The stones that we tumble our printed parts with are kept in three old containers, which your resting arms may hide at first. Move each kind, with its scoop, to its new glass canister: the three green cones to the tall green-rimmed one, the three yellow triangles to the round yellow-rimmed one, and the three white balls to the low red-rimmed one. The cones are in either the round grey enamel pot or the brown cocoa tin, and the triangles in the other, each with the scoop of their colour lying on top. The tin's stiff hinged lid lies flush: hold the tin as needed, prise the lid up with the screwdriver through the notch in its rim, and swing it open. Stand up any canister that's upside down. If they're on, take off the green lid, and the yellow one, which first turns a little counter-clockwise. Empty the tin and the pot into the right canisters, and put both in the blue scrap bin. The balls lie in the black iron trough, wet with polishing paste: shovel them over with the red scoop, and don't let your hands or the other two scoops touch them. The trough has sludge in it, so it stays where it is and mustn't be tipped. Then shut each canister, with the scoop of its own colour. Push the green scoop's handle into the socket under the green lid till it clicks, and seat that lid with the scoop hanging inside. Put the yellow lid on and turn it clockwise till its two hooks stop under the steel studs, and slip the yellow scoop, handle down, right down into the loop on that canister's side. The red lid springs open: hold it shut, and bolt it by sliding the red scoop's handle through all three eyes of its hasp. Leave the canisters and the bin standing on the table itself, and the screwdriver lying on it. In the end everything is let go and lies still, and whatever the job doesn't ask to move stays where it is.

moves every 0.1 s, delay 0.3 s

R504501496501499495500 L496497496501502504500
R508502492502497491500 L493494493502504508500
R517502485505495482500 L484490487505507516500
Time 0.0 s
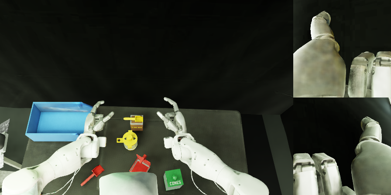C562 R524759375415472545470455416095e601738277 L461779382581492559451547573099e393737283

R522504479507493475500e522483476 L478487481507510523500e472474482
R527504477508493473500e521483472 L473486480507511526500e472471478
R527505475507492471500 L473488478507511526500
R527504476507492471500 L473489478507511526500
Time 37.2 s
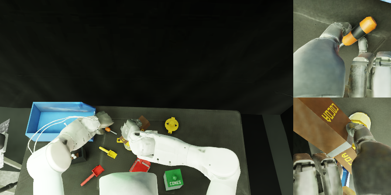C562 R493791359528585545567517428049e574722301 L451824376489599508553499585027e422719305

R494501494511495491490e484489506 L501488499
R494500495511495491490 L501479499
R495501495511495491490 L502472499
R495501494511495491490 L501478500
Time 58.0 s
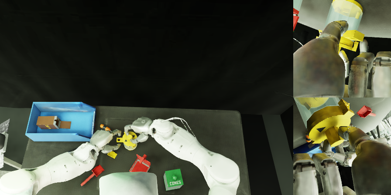C562 R487801355454586478547502412022e578737296 L471811355556580521500475597038e391734282

L500500500500500500491
L500500500500500500491
R500500500500505500490
R500500500500510500490
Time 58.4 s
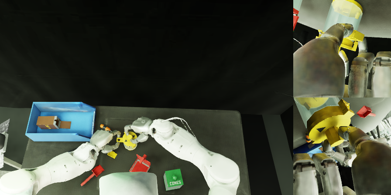C562 R487801355454586478547502412022e578737296 L471811355556580521500475597020e391734282

R500500500500514501490
R500500500500516501490
R501500500500517500490
R501500500500518500490
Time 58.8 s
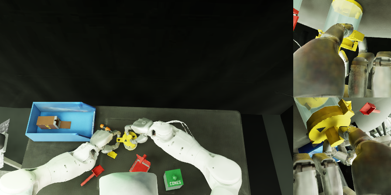C562 R487801355453586483537502407022e580738294 L471811355556580521500475597020e391734282

R500500500500518500490
R500500500500517500490
R500500500500515501490
R500500500500513501490
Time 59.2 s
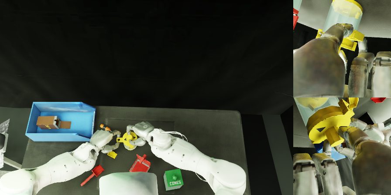C562 R487801355450586496512502401022e584740291 L471811355556580521500475597020e391734282

R500501500500511500490
R500501500500509500490
R500500500500507500490
R501500500500505500490
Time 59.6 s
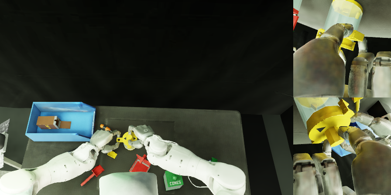C562 R487801355450586507490502401022e584743290 L471811355556580521500475597020e391734282

R501500500500505500490
R500500500500506500490
R500500500500505499490e476439532
R505501501500502497490e487471513 L502500499
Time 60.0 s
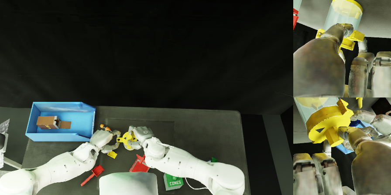C562 R487801355450586511482502402020e583740291 L471811355556580521500475597020e391734282

R503501501
hold
hold
hold
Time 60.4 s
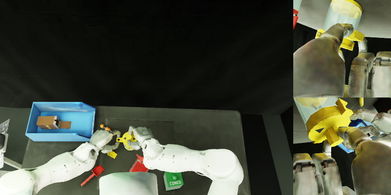C562 R486801354451586513478502402020e577723300 L471811355556580521500475597020e391734282

hold
hold
R501501501500501500518 L501500499500500500522
R501501501500501500518 L501500499500500500522
R501500501500501500511 L500500500500500500513
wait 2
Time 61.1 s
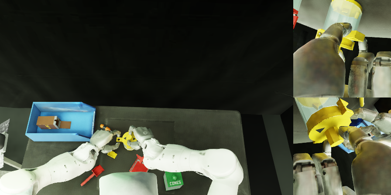C562 R487802355451586513478502403028e577723300 L471811355556580521500475597030e391734282

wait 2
R503492498 L494492498
R507484498 L488484496
R514474498 L480478490498503504507
R520468496499500501500 L476474484497507508507
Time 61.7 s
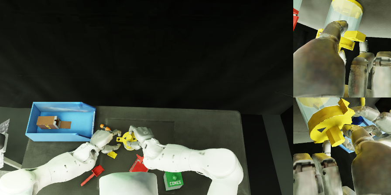C562 R487801354451586513477502403034e577721300 L471810354556580521500475597037e390733281

R533473499499501504500 L469482477496511517500
R544481500499503507500 L466493469494515524500
R551483500498504507500e536484470 L473501473497515527500
R555481499499504507500e535483466 L481506478501514528500
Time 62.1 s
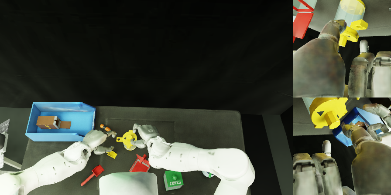C562 R494790353449585513477501403034e585713296 L463802348549586513510480597043e383724276

R555479500501505507500 L498513486504512529500
R556481500501505505500 L512518493507510529500
R555481499501505504500 L526520499509509526500
R555480499501506503500 L532521505511507524500
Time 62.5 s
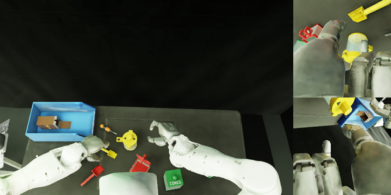C562 R516781354441580514472497404034e601708283 L453804336510599502537494593043e380716274

R555480499502506501500 L526516504508505516500
R555480499503505501500 L519511502505503509500
R550482499502505500500 L508506502503501505500e508516502
R545484499501505498500 L503502500e498513495
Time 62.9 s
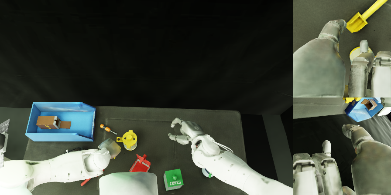C562 R540773354438576520465496406034e614709264 L463812337473595515548500588043e392720288

R530489500501503499500
R517494500501502500500
R508497500
R502499500
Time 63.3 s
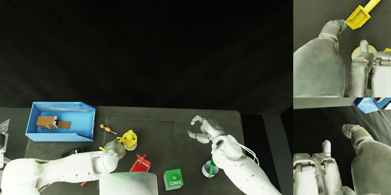C562 R560766354441576526459499409034e619713249 L466814337467593518549500587043e397725291

hold
hold
L498506502500499500500
L496512504499498499500
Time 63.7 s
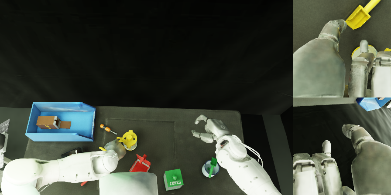C562 R564764355441576528458500409034e620714247 L466815337467592518549500587043e397726291

L495515504
L495516504
L496514503e499515494
L497511501e498515493
L497507499500499500467
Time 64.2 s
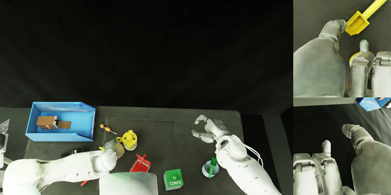C562 R564764355441576527458500409034e620714247 L464820339467593517548500588043e397728290

L500501500500499500467
L501500500500500500489
L501500500500500500490
L501500500500500500490
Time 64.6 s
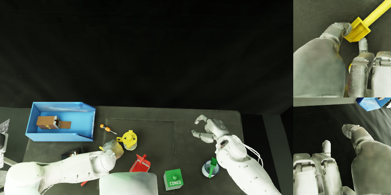C562 R564764355441576527458500409034e620714247 L463823340467593517547501588025e397731289

L500490500
L500480500
L501477499497498494490
L502476497494496488490
L503475497491494480490e476496480
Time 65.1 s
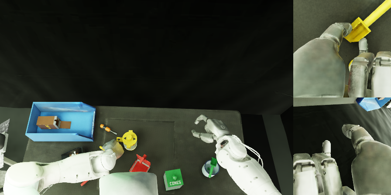C562 R564764355441576527458500409034e620714247 L463820339467593517547501588025e396730288

L505475497489492474490e475498476
L504474499489490473490
L506470503490489472490
L506468507492487471490
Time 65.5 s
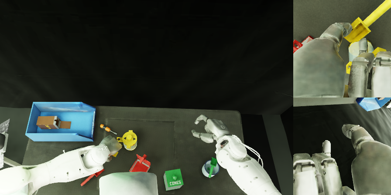C562 R564764355441576527458500409034e620714247 L465809338490599505541499591025e389727282

L507468509494486472490
L507469511495486473490
L508469514496485472490
L507473516498482473490
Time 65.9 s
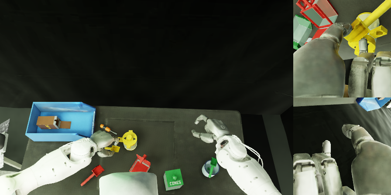C562 R564764355441576527458500409034e620714247 L468796340535594496522496597025e381725274

L506476516499481475490
L503482515500480476490
L501486515502478477490
L498494512502479481490
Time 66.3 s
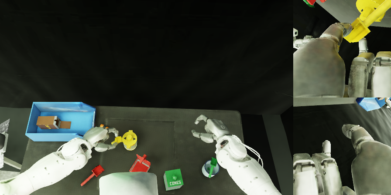C562 R564764355441576527458500409034e620714247 L471783347570571507495495600025e379728269

L496500509502481484490
L496511505502487489490
L497521502501493494490
L499521501500497498490
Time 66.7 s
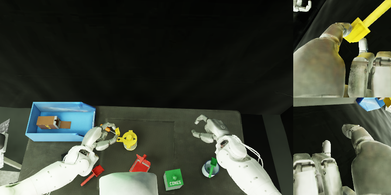C562 R564764355441576527458500409034e620714247 L470778353582544535462498592025e380734267

L501518500
L501509499e503510496
L501502499e501506495
hold
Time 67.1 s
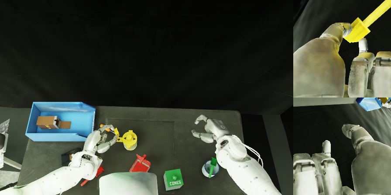C562 R564764355441576527458500409034e620714247 L469785354582538544453500588025e383740266

hold
hold
L501503500499500499490
L501506500
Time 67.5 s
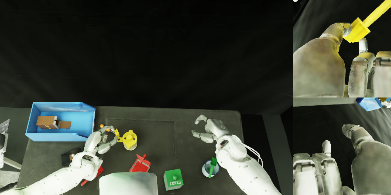C562 R564764355441576527458500409034e620714247 L469787354582537544453500588025e384742265

L501508500499500499490
L501510500
L501510499e504511494
L500510499e504512493
L500513499
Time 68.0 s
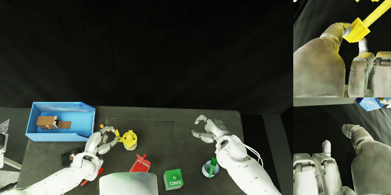C562 R564764355441576527458500409034e620714247 L470789354582537543453501588025e385744265

L501513500
L501514500
L500515500
L500515500
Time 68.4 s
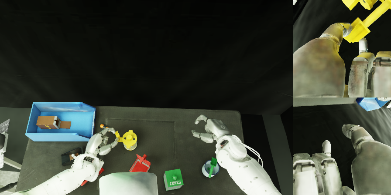C562 R564764355441576527458500409034e620714247 L470794354582537543453502588025e387748264

L501515499e508513493
L501512499e507512492
L501509499
L500504500
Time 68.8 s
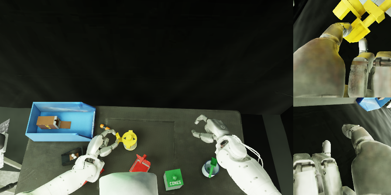C562 R564764355441576527458500409034e620714247 L469801354582537543453501588025e390751264

hold
hold
hold
R503503497501496497511 L501500500500500499515
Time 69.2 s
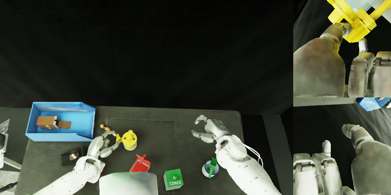C562 R564764355441576527458500409034e620714247 L470804354582537543453502588025e391754262

R505506494502492494511 L501500500500500499515
R510511489503485490506 L500500500499500500508
R513515484505479486500
R515517482505477485500
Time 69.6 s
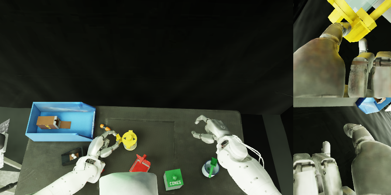C562 R564765354442578526462503408041e620714246 L470804354582536543453502588031e392754262

R516517482505476484500 Le502505494
R516517482505475484500 L493493496e494499490
R515517482505475484500 L486487492
R513515484505478486500 L486480490501501501500
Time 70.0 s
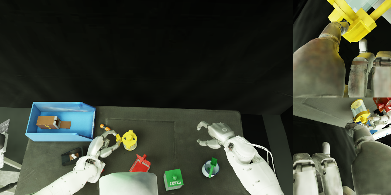C562 R570772347453587515496515401044e620715244 L470804354582537543453502588035e391754262

R512513486504481488500 L491475487501503502500
R511512488504483489500 L512471482500510505500
R509511489504484490500 L533468477501517507500
R508510490503486491500 L542468473502520508500
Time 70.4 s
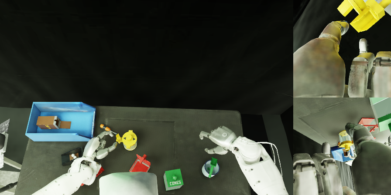C562 R577779339470595509535519408044e620715245 L466797350583537542454502589035e386750258

R508509491503487492500 L546470471502521509500
R508508491504486491500 L549475470502522509500
R512507490504485489500 L551480469502523509500
R512509489504484489500 L552487468502523509500
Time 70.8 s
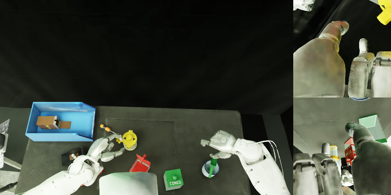C562 R581784334482598508558517420044e620712246 L481784339587546520479498598035e383743261

R511512487504481488500 L553492468502524509500
R512512486504480487500e492479514 L555499468502524509500
R512513486505480487500e492480513 L555505468502524509500
R508509491503486491500 L550510470502522509500
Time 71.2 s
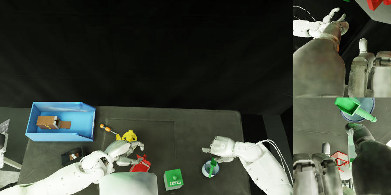C562 R586789329495599512578511438044e617700253 L504777325581557490515496599035e388743271

R505505494502492495500 L545514473502520507500
R503503497501496498500 L532511482502513504500
Re489483516 L519507489502507503500
Re489483516 L508504496501503502500
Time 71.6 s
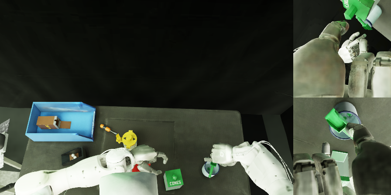C562 R590793325507598518591501459044e614694257 L527781312564568464549500587035e403747284

L503499500
L501498502
L500498502
L500499502
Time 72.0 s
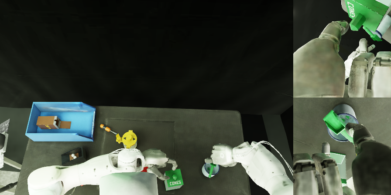C562 R591794324508598519592500461044e612690260 L534785308558571459557501582035e411748289

L500499502
hold
hold
hold
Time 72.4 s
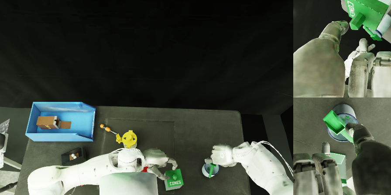C562 R591794324508598519592500461044e612690260 L534784308558571459557501582035e412748289

hold
R499507500 L504505497500501500500
R499514500 L508510495
R500517501e494503516 L510511493500501499500
R501518502500499500500e493503519 L510512493
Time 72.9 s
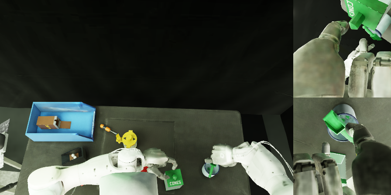C562 R591794324508598519592500461044e611690261 L534785308558571459557501582035e412749288

R501515502 L508510494
R501512502 L506508494
R501506501500500499467 L503504497500501500471
R500501499500500499467 L501501500500500500471
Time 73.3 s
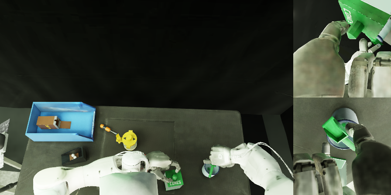C562 R591801325507598519592500462044e610693266 L538790306558571459558500581035e415751288

R500500500500500500489 L501500500500500500491
R500500501500500500489 L500500500500500500492
R500500500500500500489 L500500500500500500492
R500491500 L500490500
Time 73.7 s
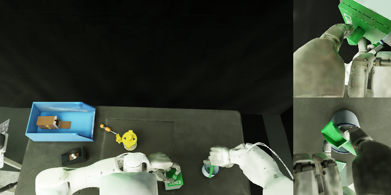C562 R591804325508598519592500462026e610694268 L540791305557571458559500581018e417752288

R500482500 L500481500
R492478505500503501490 L498473505499499500490
R485478509499507501490 L496468508
R470481516495513503490e483480516 L488472522495496501490
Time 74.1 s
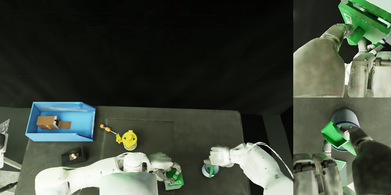C562 R591801325508598519592500462026e609692267 L540788305557571458559500581018e416751289

R456483522491518506490e478482525 L480477536490493502490
R451486522487519510490 L476476544488491503490
R450488520484520513490 L474474547488490503490
R454491515481518515490 L473474548488490503490
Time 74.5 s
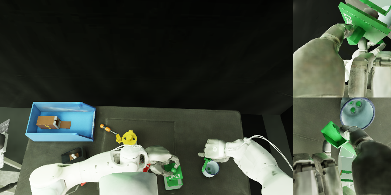C562 R580792331506599512585501447026e605686269 L536776311559568456555506583018e413747291

R457493512480516516490 L473474548487491503490
R461496508481513515490 L474473548487491503490
R466498505481511515490 L474473548488490503490
R471499503482510514490 L476475544489491503490
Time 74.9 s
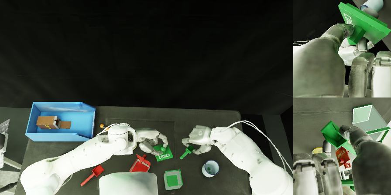C562 R559787338486598486565499424026e600688278 L523765331563561452542526587018e409740293

R475500501484509513490 L479477539489492502490
R476500500484508513490 L487483526493495501490e503480509
R476500500484507514490e506541498 L492490515496497501490e501482506
R474501499483507515490e502542500 L495495508
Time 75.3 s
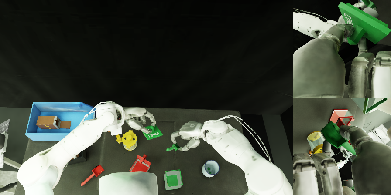C562 R544785340462585464553488416026e601701282 L511754351567554450528544585018e410733296

R473503498481507516490 L499499502
R471504497479508519490
R468503496478507520490
R469504495479506521490 Le498490502
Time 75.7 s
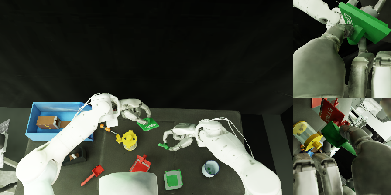C562 R532785339441563449547476415026e603718282 L508751357569552450524549584018e410727298

R469505495479507522490 Le497488502
R473506495481506519490
R476505496485505517490
R484495502491503512490
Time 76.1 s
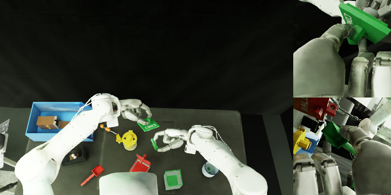C562 R519786338422523442548463420026e598734282 L508751357569552449524549584018e410726299

R491486507495501506490
R497484509498501502490e499506496
R500486508e501507494 Le498491501
R501494504 Le498491501
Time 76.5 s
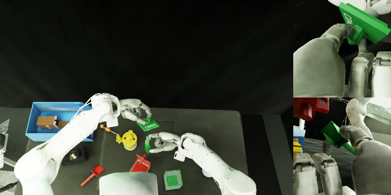C562 R510785337416495445551457425026e593744282 L508751357569552450524549584018e410725299

hold
hold
hold
hold
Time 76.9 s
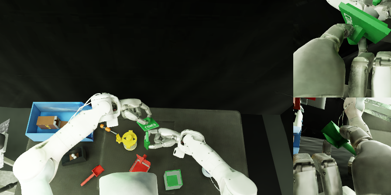C562 R510780340416494446551457425026e593746281 L508750357569552450524549584018e409723299

hold
hold
hold
hold
